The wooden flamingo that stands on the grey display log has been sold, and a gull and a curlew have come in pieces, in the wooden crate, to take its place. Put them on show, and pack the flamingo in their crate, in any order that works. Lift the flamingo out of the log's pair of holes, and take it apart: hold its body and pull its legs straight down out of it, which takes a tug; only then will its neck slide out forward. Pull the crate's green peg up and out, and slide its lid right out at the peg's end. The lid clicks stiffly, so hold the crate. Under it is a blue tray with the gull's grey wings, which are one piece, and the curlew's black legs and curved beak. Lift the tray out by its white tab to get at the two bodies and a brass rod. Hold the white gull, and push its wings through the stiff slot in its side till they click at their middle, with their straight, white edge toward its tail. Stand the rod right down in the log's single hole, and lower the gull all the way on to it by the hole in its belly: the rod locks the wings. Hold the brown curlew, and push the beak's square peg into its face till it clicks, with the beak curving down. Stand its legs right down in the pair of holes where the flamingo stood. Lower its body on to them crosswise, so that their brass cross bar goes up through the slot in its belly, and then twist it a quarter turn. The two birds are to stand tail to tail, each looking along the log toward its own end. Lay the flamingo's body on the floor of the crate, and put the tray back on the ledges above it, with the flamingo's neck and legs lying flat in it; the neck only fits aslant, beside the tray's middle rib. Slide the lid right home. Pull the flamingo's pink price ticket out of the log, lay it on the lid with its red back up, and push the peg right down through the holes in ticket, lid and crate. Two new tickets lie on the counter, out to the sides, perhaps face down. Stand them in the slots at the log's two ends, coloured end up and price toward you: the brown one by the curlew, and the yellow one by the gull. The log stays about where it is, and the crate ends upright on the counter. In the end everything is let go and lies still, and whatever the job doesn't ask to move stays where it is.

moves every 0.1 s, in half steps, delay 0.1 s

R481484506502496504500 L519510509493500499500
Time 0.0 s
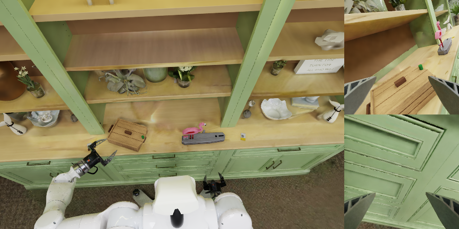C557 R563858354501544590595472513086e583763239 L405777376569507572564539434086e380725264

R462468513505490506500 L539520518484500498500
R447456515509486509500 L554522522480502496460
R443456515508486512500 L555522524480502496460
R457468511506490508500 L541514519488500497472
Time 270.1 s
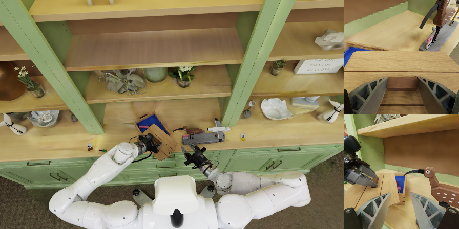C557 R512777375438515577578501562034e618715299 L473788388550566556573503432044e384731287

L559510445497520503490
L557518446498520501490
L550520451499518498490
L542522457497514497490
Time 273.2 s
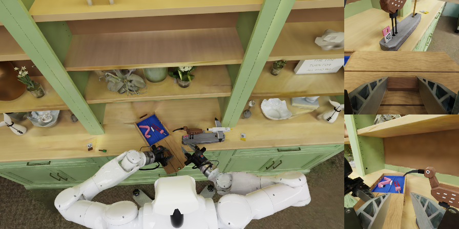C557 R512777375438514577578501562034e618715299 L491799372566563541554498416044e386736288

L493504508
L492504510
L490504511
L487504515
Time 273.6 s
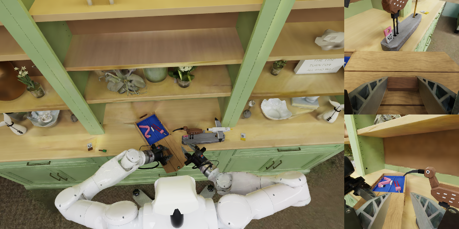C557 R512777375438514577578501562034e618715299 L491799373566563540553498415044e386736289

L486504517
L486504517
L485504516
L488502512
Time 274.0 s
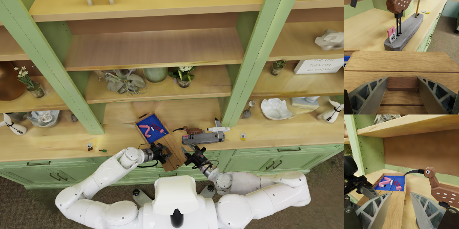C557 R512777375438514577578501562034e618715299 L489800375567563540553498415044e386736290

L491502509
L491502509
L493502508
L494502505
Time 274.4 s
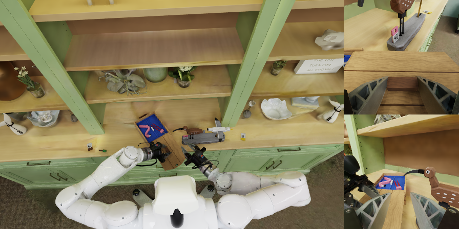C557 R512777375438514577578501562034e618715299 L488800377566563540553498415044e387736290

L495502502
L496502502
L496502502
L496502502
L496502502
L496502502
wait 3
L493502510
L489504520498496501490
L484504533
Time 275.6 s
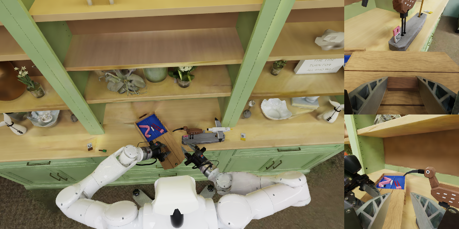C557 R512777375438514577578501562034e618715299 L487800379566563541554498416044e387736291

L481504539498496501490
L470504551
L466504557
R483516506 L457504565501496502490
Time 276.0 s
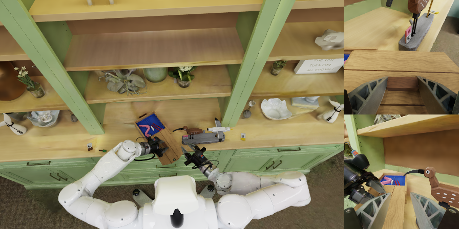C557 R512777375438514577578501562034e617716300 L483800387565564540555497416044e389737294

R466532513 L455504566
R468526506 L472504541
R466530507500502500525 L473506538
R456542513500504500525 L471504544
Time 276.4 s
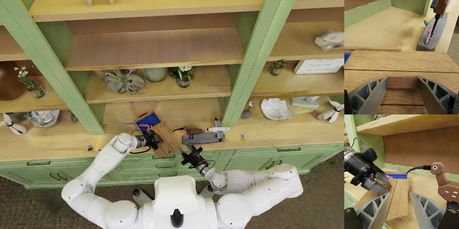C557 R508782377440514578579501561039e613719309 L476800397565564542556497417044e391737299

R454538505500500500514 L472506539
R458538510 L479506531
R452544515500502500500 L480504529
R446548516 L475506533
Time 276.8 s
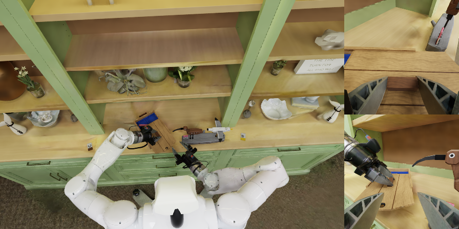C557 R500789380441514580581501559058e604726319 L471800405565564542556497417044e393737303

R445550514500502500500e446558531 L479506531
R451546513e451556522 L483506525
R457540511500504500500 L487504519
R473526508 L492504510
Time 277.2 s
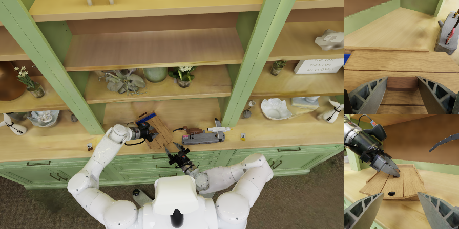C557 R490798383443514581582501558058e594735326 L467800411564564542556497417044e395737306

R476522504 L494504507
R481522506 L494504507
R480518505 L496504506
R484514503 L497504503
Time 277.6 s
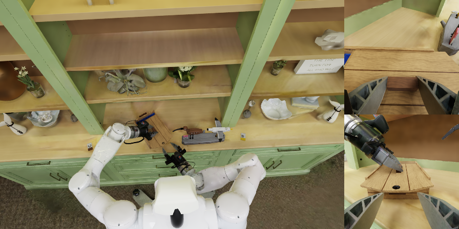C557 R485803385444514581582500557058e588740328 L466800413564564542557497418044e396737308

R486512502 L497504503
R490508502 L499504503
R490508502500502500500 L498504501
R487508501 L498504501
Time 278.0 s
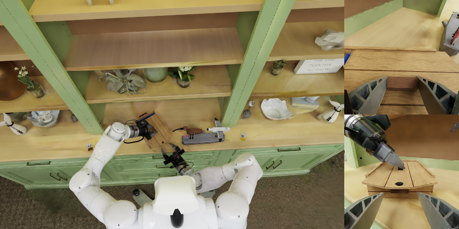C557 R483805386444514582583500556058e586742329 L465800414564564542557497418044e396737308

R487510499 L498504501
R492510501 L498504501
R494506501 L500506500
R495502498 L500504500
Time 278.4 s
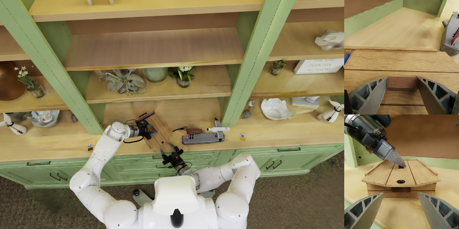C557 R482806386445514582583500556058e584743329 L465800414564564542557497418044e397737309

L501504497
L501504497
L501504497
L501504497
L501504497
L501504497
L501504497
L498504501
L497504503
L494504507
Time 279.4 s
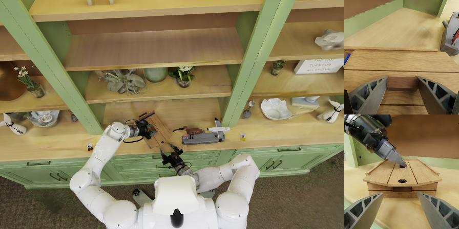C557 R481806386444514582583501556058e583744329 L465800414564564542556497417044e397737309

L494504507
L494504507
L495504504
L496504502
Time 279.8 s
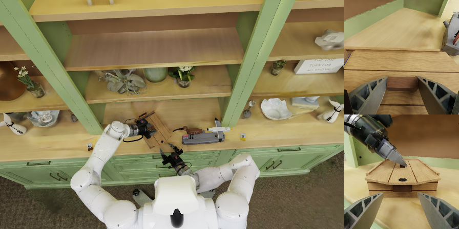C557 R481806386444514582583501556058e583744329 L464800416565564542556497417044e397737310

L496504502
L498504501
L498504501
L497504499
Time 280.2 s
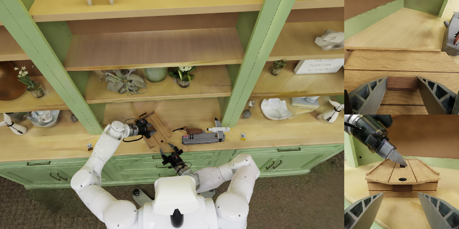C557 R481806386444514582583501556058e583744330 L464800416565564542556497417044e398737310

L497504499
L497504499
L497504499
L497504499
R495498509 L498504501
R492498517499502498500 L498504501
R488496527 L497504499
R484496532 L497504499
R483498534 L497504499
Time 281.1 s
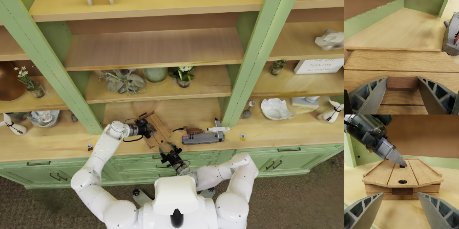C557 R479806389445515582583500556058e582743331 L464800416565564542556497417044e398737310

R482500532 L497504499
R489498520 L497504499
R493498514 L497504499
R493502514 L497504499
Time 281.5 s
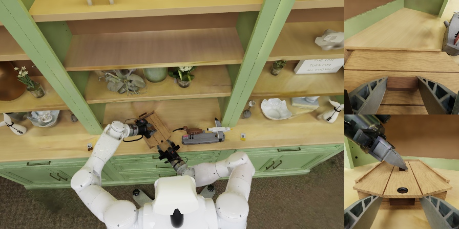C557 R476806394445515582583500556058e579744332 L464800416565564542556497417044e398737310

R495500513 L497504499
R498500510 L497504499
R500500504502502499460 L497504499
R499498503502502499460 L497504499
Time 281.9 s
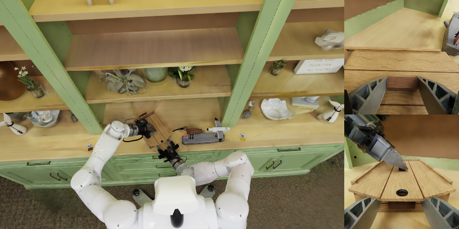C557 R475807396445514582583500555052e577744332 L464800416565564542556497417044e398737310

R500500500500500500460 L497504499
R500500500500500500460 L497504499
R500500500500500500460 L498504501
R500500500500500500460 L498504501
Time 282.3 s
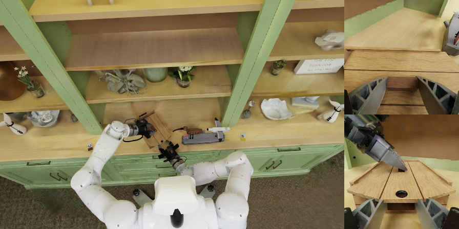C557 R475807396446514583584499555040e577744333 L464800416565564542556497417044e398736310

L497504499
L497504499
L498504501
L498504501
L496504502
L495504504
L493504508
L492504510
L490504511
L490504511
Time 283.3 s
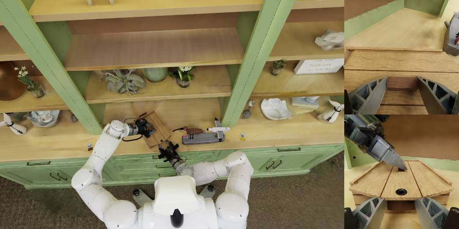C557 R475807396446514583584499555040e577744333 L464800417565564541556497417044e399736311

L489504514
L487504515
L490504511
L494504505
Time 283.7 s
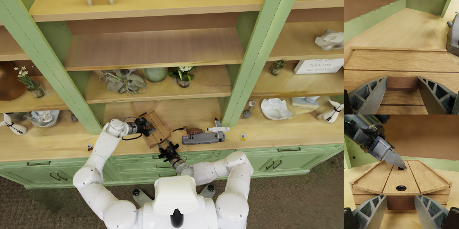C557 R475807396446514583584499555040e577744333 L462800419565564542556497417044e399736312

L495504504
L495504504
L495504502
L495504502
L495504504
L495504504
L495504502
L495504502
R499500498500500500522 L495504504501498502514
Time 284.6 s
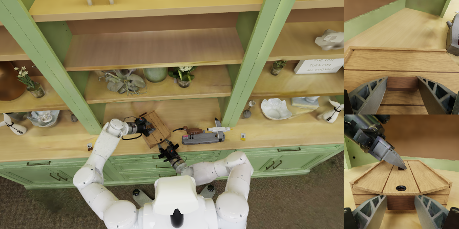C557 R475807396446514583584499555040e577744333 L462800419565564541556497417044e400736313

R499500498500500500522 L495504504501498502514
R500500500500500500519 L495502502501498502512
R500500500 L500500500
L500500500
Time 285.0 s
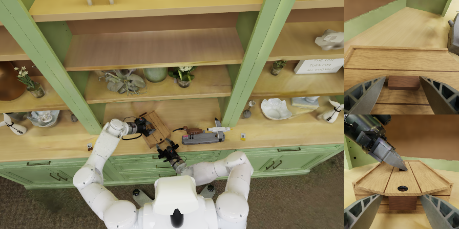C557 R475806396446514583584500555060e577744333 L462801419564564542556498417056e400736313

hold
hold
hold
R510498489 L496492495
R520496476 L490482493
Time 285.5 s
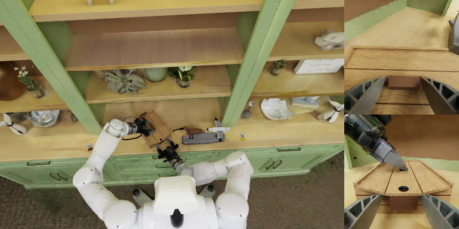C557 R475806395446514583584499555060e577744332 L461801419564564542557498418056e399736312

R533496470496504500500 L486468489
R540494473493508499500 L488454488504504498500
R551490477489512496500 L495438485506508499500
R559486480487518495500 L504432479509512500500
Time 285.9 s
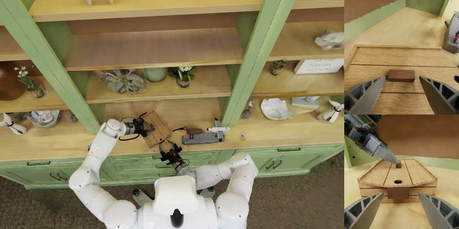C557 R482805390449517585586500551060e582742331 L458796416564565541556498417056e396734310

R566482490485522496484 L520426476513516499500
R564480495483524497484e539486480 L530428473515520500500
R544482504488518497491e529492482 L528446483513516499500
R538484502488516499500 L535450484513516499500
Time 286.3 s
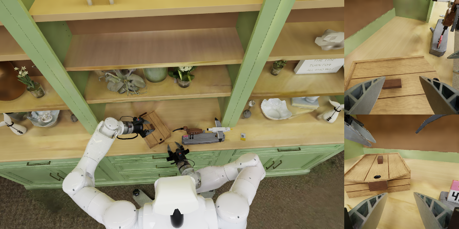C557 R494803388463529589593501538046e589739328 L462785411568563538546504411056e392730306

R550486504486520498500 L546446479513522501500
R549484506486520498500 L550442480515522500500
R545480506488518497500 L549444482517522499500
R546480505488518497500 L553444476518524501500
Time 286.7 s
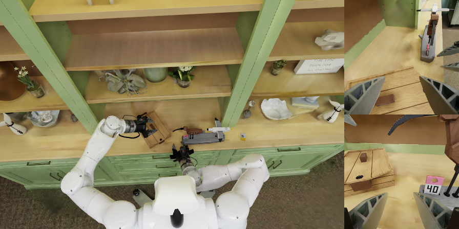C557 R504801388476539589597502525045e593737326 L469777406572560534534512407056e392728306

R542482505490518498500e518496485 L550444480516522502500
R536484506492514497500e516502486 L552442479515524500500
R532490503490514498500 L556440477515524500500
R528488505493512499500 L552444479515522500500
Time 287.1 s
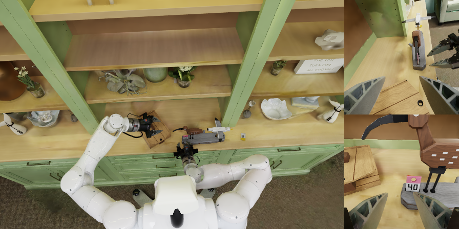C557 R512799389487547588599500514045e596735325 L478768402576558528519522404056e392726308

R520488504496508500500 L554444478515524500500
R517492503497506499500 L555442475517524499500
R512492503497506499500 L554442478517524499500
R506494504 L551444477516524502500
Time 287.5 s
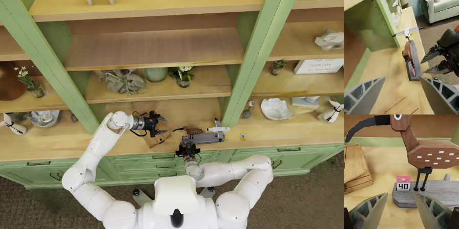C557 R517798389494551586600500508045e597735324 L489757397580556521502532405056e394724312

R500494504e505506491 L555442475516524502500
Re505508491 L553444476515522500500
L551446477515522500500
L547450477515522500500
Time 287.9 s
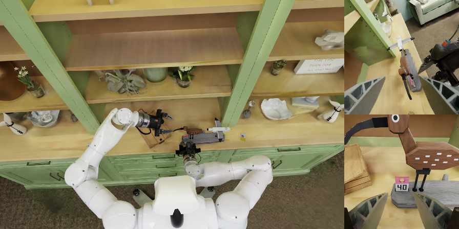C557 R517798389494551586600500507045e597735324 L497750393582555515490540409056e397722315

L543454478513520499500e521498521
L529468487508512499500e516500517
L525470491508510499500
L522474490507510501500
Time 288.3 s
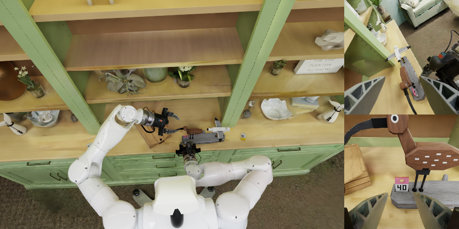C557 R517798389494550586600500507045e597735324 L504744389583555510480546413056e400721319

L522472490506510499500
L518476492506508499500
L514480492506508499500
Re505508491 L512482492504506498500
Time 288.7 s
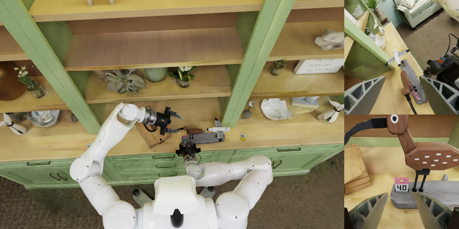C557 R517797389494550586600500507045e597736323 L507740388583555507475549416056e402720321

Re507508490 L511484495504504498500
L513482494504506498500
L515480493504506500500
L513482494504506500500
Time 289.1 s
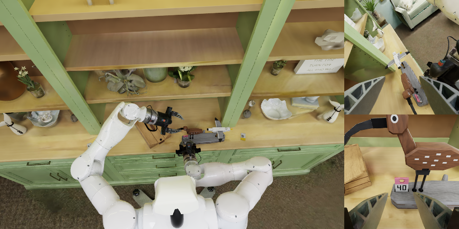C557 R517797389494550586600500507045e597737323 L508739387583555506473550418056e403719321

L506488495
L504492498
L504492498
L504492498
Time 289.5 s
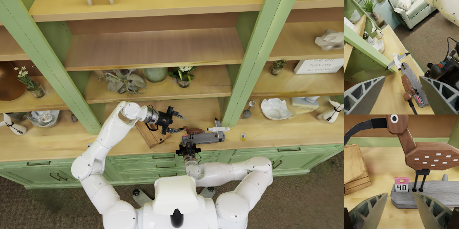C557 R517797389494550586600500507045e597737323 L509738387583555505471550418056e403719322

L503492497
L503492497
L503492497
L503492497
L503492497
L504492498
L502494499
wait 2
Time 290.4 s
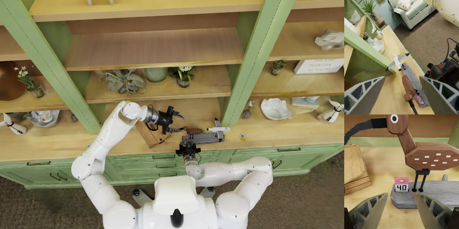C557 R517797389494550586600500507045e597737323 L509737387583555505471551419056e403719322

hold
R501506508500498500492
R501512517500498500492
R504518529
R500520535
R499520538
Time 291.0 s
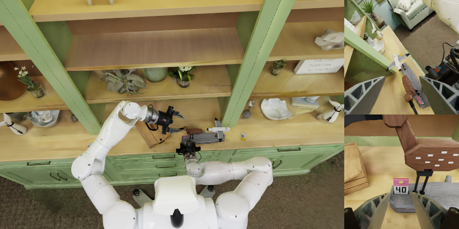C557 R517800393493551586600500508038e597737323 L510737387583555505471551419056e403719322

R499520538
R499516531
R498512525e495512498
R496506515e497512497
